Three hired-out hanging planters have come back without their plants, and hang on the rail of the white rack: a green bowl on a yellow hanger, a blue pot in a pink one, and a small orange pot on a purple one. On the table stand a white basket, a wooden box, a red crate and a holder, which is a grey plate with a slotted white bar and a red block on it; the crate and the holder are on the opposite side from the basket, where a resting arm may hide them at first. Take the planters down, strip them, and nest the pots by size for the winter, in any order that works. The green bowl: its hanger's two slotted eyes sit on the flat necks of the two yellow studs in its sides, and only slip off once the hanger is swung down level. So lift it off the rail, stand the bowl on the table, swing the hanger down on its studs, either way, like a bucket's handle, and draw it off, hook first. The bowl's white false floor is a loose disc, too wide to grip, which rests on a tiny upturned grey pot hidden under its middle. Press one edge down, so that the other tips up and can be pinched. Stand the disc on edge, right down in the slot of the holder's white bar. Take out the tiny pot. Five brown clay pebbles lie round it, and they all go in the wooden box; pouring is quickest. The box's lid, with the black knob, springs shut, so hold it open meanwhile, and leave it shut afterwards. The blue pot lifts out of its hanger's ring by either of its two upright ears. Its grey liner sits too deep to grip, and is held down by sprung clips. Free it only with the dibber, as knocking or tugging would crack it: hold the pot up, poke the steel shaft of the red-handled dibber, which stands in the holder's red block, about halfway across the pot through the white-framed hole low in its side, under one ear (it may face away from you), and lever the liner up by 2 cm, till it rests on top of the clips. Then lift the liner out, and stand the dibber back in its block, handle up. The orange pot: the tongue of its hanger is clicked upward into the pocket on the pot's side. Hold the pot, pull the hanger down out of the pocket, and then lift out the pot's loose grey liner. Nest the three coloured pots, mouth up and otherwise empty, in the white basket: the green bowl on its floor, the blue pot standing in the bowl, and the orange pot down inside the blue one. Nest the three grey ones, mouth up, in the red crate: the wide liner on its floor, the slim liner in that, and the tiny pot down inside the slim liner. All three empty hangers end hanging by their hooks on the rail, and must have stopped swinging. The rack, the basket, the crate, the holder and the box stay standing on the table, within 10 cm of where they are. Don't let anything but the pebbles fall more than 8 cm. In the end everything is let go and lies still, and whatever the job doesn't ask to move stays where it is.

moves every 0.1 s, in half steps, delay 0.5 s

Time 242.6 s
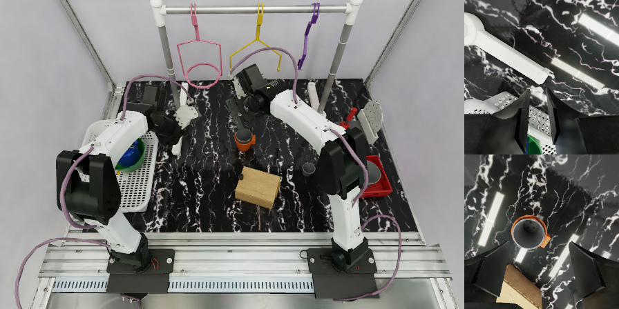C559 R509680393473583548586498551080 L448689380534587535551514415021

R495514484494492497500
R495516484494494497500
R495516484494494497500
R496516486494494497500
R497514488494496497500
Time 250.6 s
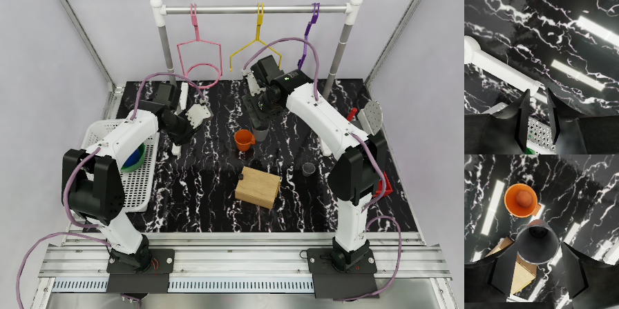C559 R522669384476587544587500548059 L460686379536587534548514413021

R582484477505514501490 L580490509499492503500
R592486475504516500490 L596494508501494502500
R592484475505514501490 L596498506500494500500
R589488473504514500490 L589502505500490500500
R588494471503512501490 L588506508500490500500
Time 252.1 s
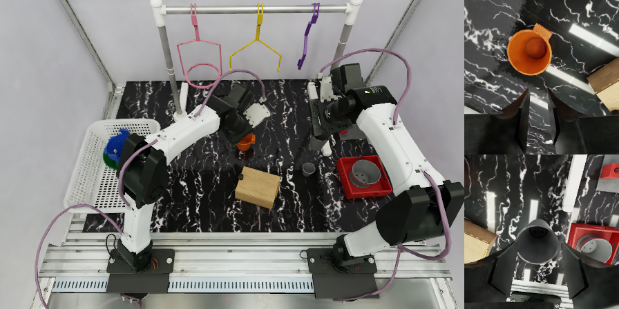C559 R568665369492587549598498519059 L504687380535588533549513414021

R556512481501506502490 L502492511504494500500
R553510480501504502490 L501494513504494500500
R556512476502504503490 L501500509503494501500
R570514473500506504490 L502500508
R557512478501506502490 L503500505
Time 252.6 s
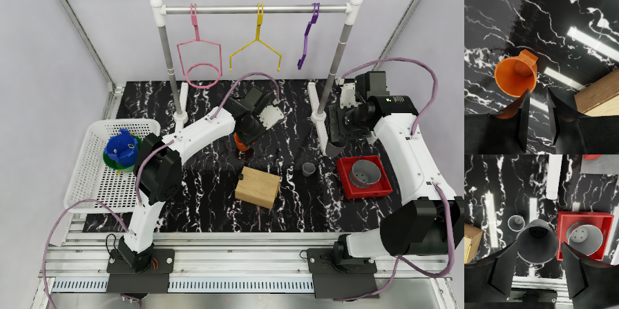C559 R582666364497587549600498508059 L513689379534588533549513414021

R553512480501504502490
R551516477499502503490
R563516472500504504490
R552514478
R536520483502500503490
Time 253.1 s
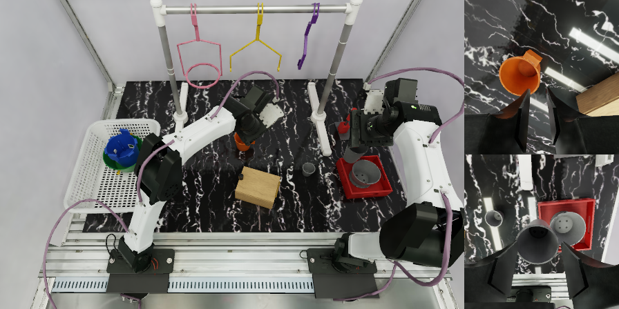C559 R597666359503587549600498497059 L513689381533588535551515415021

R523526488500498504490
R523530488
R524524493504500502490
R514526501
R503528505504494502490
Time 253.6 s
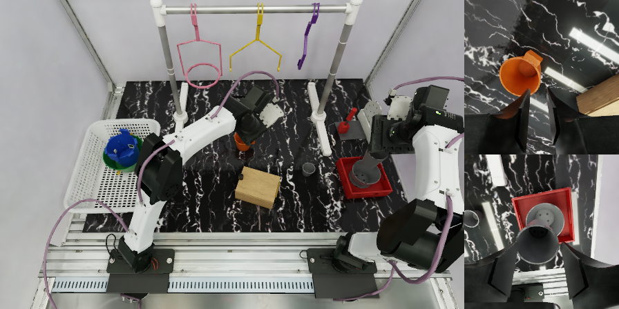C559 R609668355506587549600498491059 L513689381533588535552515416021

R500526507504494502490
R500524507505494501490
R500526507505496501490
R500526504505496501490
R500522504505496501490
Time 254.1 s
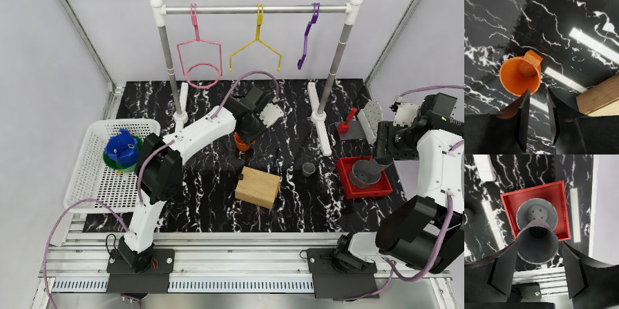C559 R612672352506588547599499489059 L513689381533588535552515416021

R500512507505496501490
R500506507505496501490
R499504505505496501490
R498504504505496501490
R498504504504496502490
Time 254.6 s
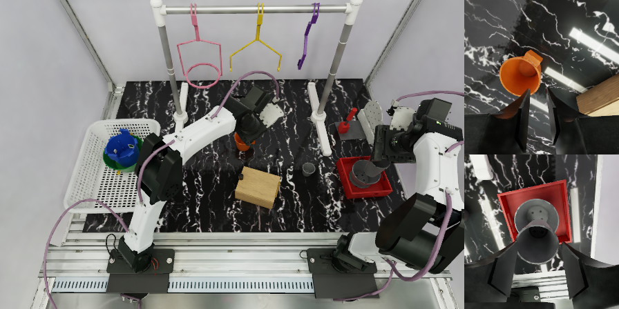C559 R612676352506588547599499489059 L513689381533588535552515416021

R496506505504496502490
R497504502
R497504502
hold
hold
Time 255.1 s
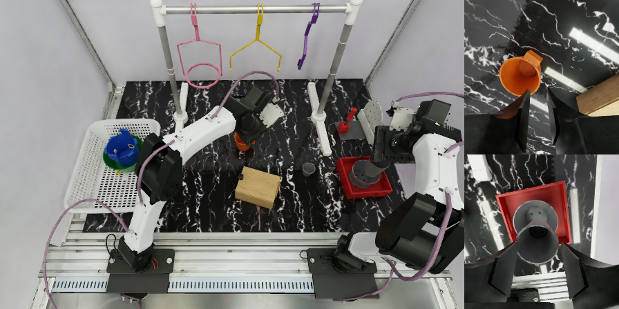C559 R613677353506588548599499490059 L513689381533588535552515416021

hold
hold
hold
hold
R499516503497500502490 L502514503
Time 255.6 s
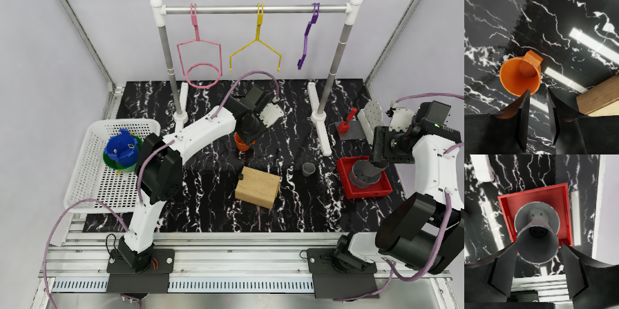C559 R612677353504587549600500491059 L513689381533588535552515416021

R497532506493500504490 L505528504
R497550506493500504490 L505538504
R498560508493500504490 L501548502
R500560507495500503490 L494556497
R502550508 L491560493494500506500
R504540511 L491556493496500505500
R503534512 L491550493496500505500
R502532511 L491546496496500505500
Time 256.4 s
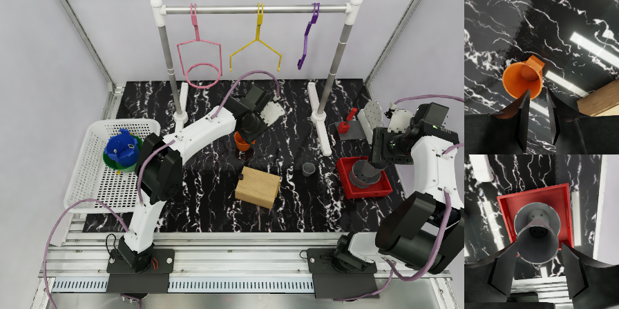C559 R612681353503588548600501491059 L515689383535586538552516416021

R500530507 L491540496496500505500
R500530507 L491538493496500505500
R499530505 L489538490494502506500
R499532505 L488536488492502507500
R499528503 L488534488492500507500
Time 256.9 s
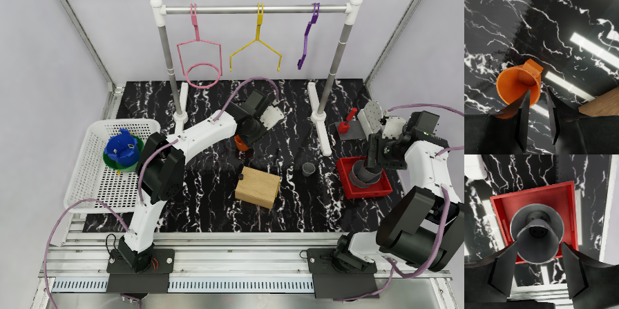C559 R612688353504588548600501491059 L515694383535586538552516416021

R499522503 L490534487492500507500
R499516503 L490530487494500506500
R498514504 L491522489496500505500
R498514504495500503490 L495508496
R497514502495500503490
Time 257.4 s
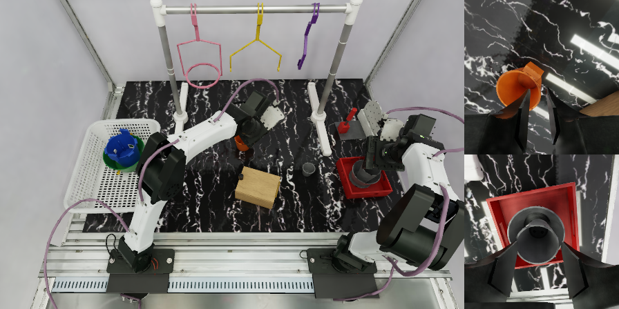C559 R612691354504587548600501491059 L515694383536585538552516416021

R498508501 L502494503
L502494503
L502494503
L501494502
L501494502
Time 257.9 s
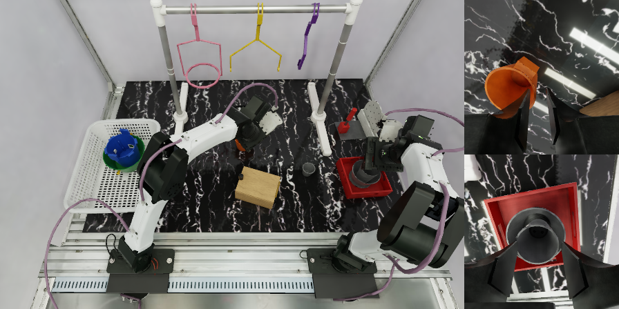C559 R613692354503588547600501491059 L514699381533588535551515415021

L501494502
L499496503
L499494503
L501496502
L501496502
L501496502
L501496502
L501496502
L503496501
L501496502
L503496501
L501496502
L501496502
L501496502
R498502501497500499516 L501496502499500498480
R498502501497500499516 L503496501499500498480
R498502501497500499514 L501496502500500500488
R503494501
R504488500
R504488500 L498502497
R504488500 L498504497
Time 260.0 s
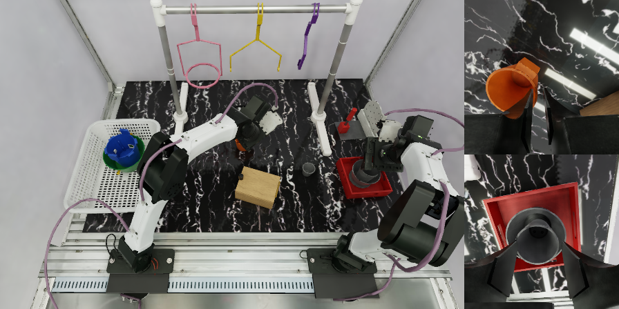C559 R612694354502589546600502492073 L514699382533587536551515415004

R504488500 L498504497
R503488501 L498504497
R503466501 L495480496
R502446499 L492456498
R495434499 L465438500499488498497
R487438494 L436428498499476498497
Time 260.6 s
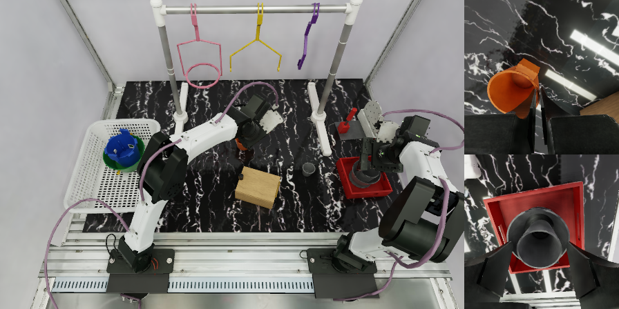C559 R612694354502589545600502492074 L514698382534587536551515416004

R459470489493502500500 L409434496497468499497
R436500489488502500500 L395430495499462498497
R419520492487502498500 L393434491501460497497
R443526490487504498500 L420458487499468498497
R445536486486508496500 L424466485497468499497
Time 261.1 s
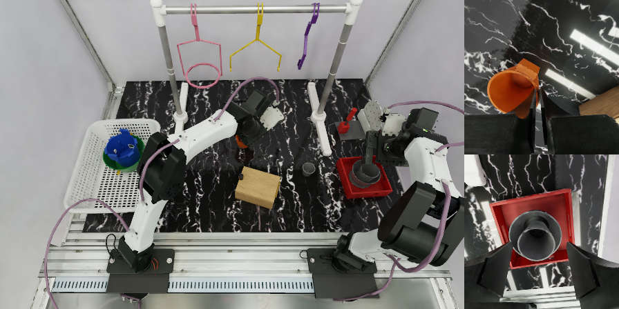C559 R613684356505587549600500491074 L513693382533587536553515416004

R442540488485512495500 L420470487496468500497
R427544490484512493500 L405466484496464500497
R440536493490508494500 L418468488497468499497
R448536494489512493460 L416462487499468498497
R449542496488514491460 L419462485499466498497
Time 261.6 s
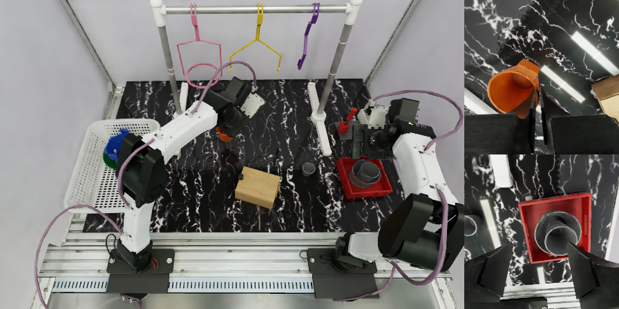C559 R601681358505588548600497494074 L497682384527586543568514428004

R434546499487514489460 L406462483497464499497
R445546498486510492482 L424470482497470499497
R451546499488512491486 L418468483498468501497
R453540502488514488495 L417468482497466499497
R437540507489512486500 L405466482496462500497
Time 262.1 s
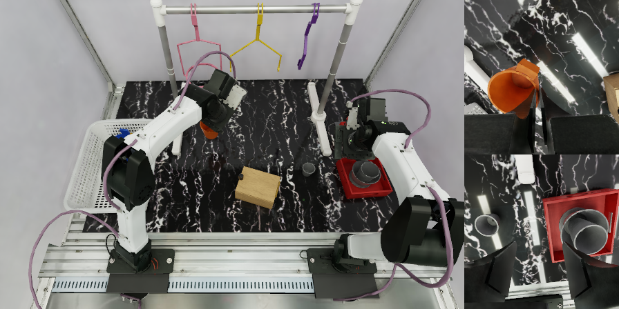C559 R587684359509589544600493493036 L484676384520587545580513441004

R447534506491508489500 L423470483497470499497
R452532505491512489500 L419466485500468500497
R451530503490514487500 L422460486502468499497
R435534508488512484500 L412454485502462499497
R450532502489508486500 L432458487503470498497
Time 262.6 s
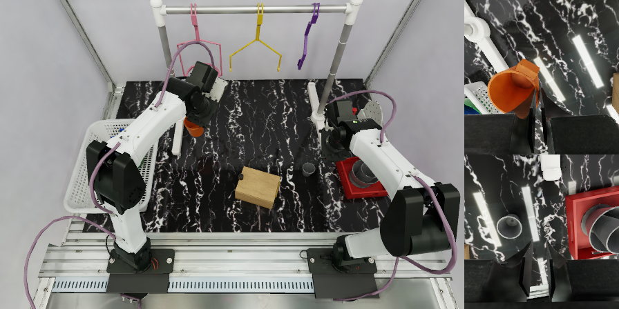C559 R572689359513591539599489493018 L471671384512587547589511456004

R483526491491510489500 L424456489504468500497
R516518488494510490500 L423458488503466498497
R524512490494510490500 L415458485503464498497
R523512491494506490500 L405458484505458497497
R521512492493506492500 L398460484506456499497
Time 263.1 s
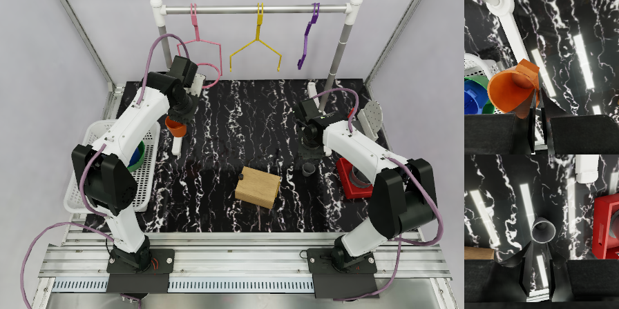C559 R557693362516592537599485493018 L456667384503589546596511473004

R518512494493504492500 L408464482506460499497
R513512495494502494500 L408468482506460499497
R507510496 L407474481504458500497
R501506497 L414478481504460500497
L410480481504458500497
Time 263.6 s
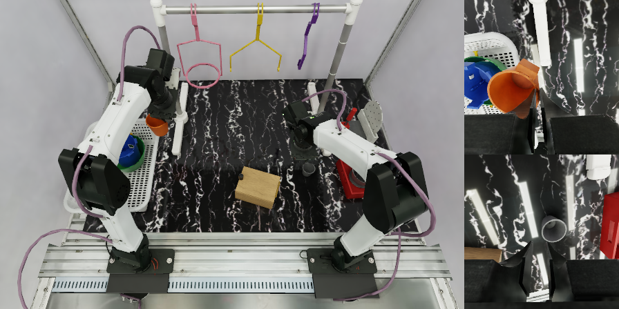C559 R557693361519592535598483489018 L441663383494589546599510493004

L410480481506458499497
L417480482506460499497
L423486483506464499497
L437492484505468501497
L447496485504472500497
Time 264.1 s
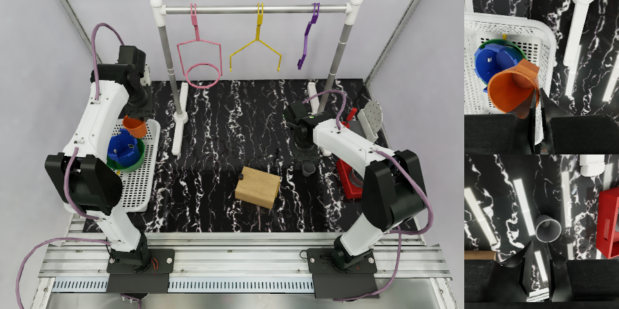C559 R559695361522592533597480488018 L424662382484589543598509516004

L455498487505476501497
L469506491503482501497
L479512492504488502497
L487518494504490502497
L487522494504492502497
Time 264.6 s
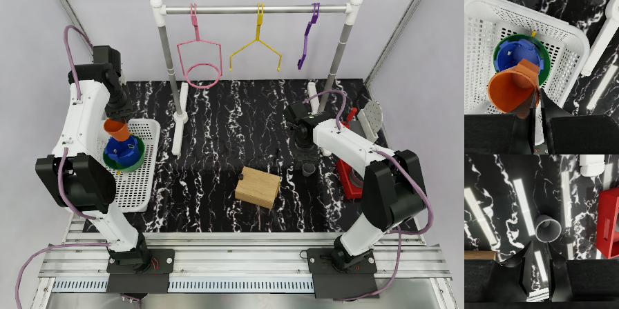C559 R559695361522592533597480488018 L410661380477589540593508536004

L487516494504492502497
L485510498506492503497
L486506496506492503497
L488504495506492503497
L490498494506492503497
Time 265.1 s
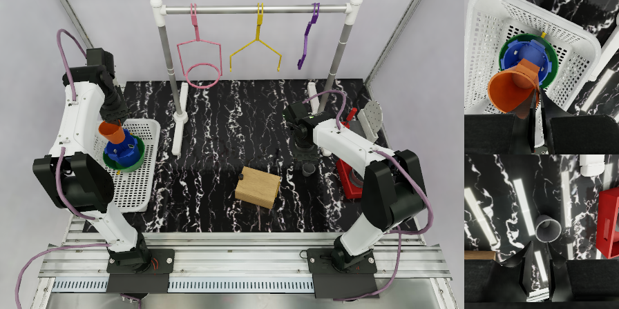C559 R559695361522592533597480488018 L407664379476590537591508541004

L491496493506492503497
L491494493506494503497
L490494492505494504497
L493494492504494502497
L494496497
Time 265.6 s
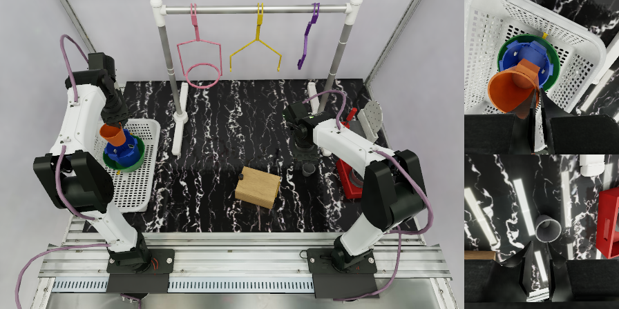C559 R559695361522592533597480488018 L406667380475589537591507542004

hold
L500506500
L500504500
hold
hold
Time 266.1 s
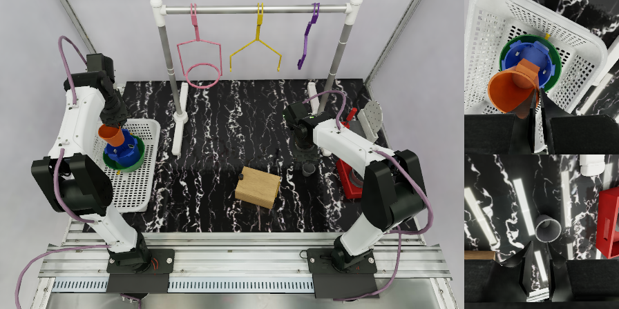C559 R559695361522592533597480488018 L405666379473588539589507544004

R498514501 L498514504500506496497
R501528502 L495528508499510494497
R503540501 L495540508499510494497
R502540503 L502542508499510494497
R501536506 L509542511501510495497
R502532511 L510540513502510496497
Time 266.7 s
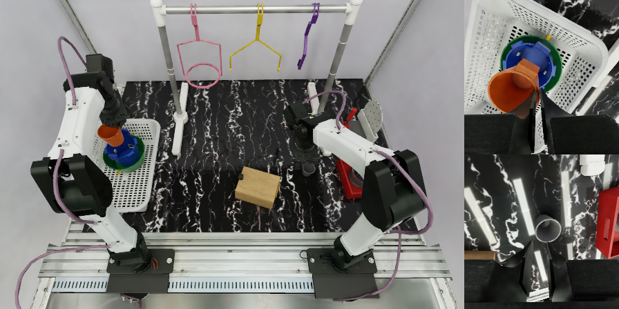C559 R559695361522592533597480488018 L405666379473588539589507545004

R502522511 L507540512503508498497
R502510511 L507536512505508497497
R500500512 L507534512505508497497
R501496509 L507532512505508497497
R501496506 L507530512506506499497
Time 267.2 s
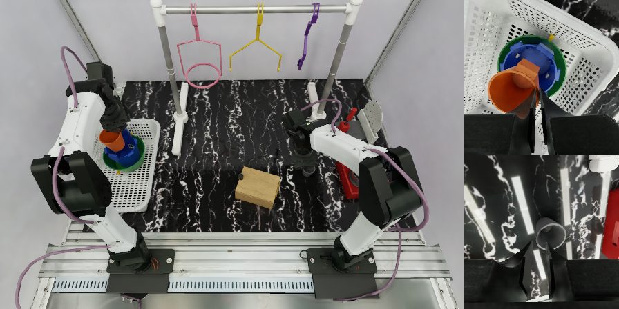C559 R560703359523592531597479489018 L404674379475589537589507544004

R502498503 L504532511506506499497
R502498503 L506534510505506497497
L504530511505506497497
L505520513505506497497
L505518513503506498497
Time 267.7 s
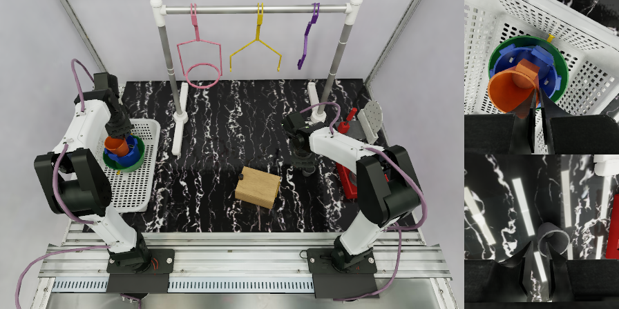C559 R560705360523592532597480489018 L404682379475590537590507544004

L506520510503506498497
L507524508501506497497
L506524503501506497497
L508520505501506497497
L508522505501506497497
